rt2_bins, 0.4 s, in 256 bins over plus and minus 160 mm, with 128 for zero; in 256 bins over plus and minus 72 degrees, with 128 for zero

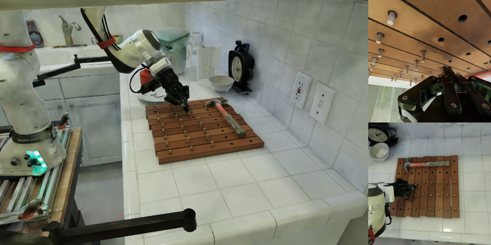R 543 14 59, 42 -56 -72, 80 61 0, 4. Camera 344 -796 500, 19 83 -52, 97 -23 0

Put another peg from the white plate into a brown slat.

0 135 128 123 128 128 128 254
